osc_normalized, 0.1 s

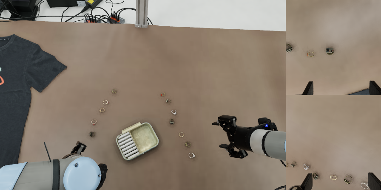R 379 -329 109, 29 33 -90, -85 -34 -40, 87. L 259 213 123, 15 41 -90, -93 37 1, 88. Camera 211 -28 844, 40 -1 -92, 3 -100 3

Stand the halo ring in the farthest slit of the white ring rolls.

[-0.070, 0.043, 0.011, 0.040, 0.055, -0.041, -0.99, 0.000, 0.000, 0.000, 0.000, 0.000, 0.000, -1.00]
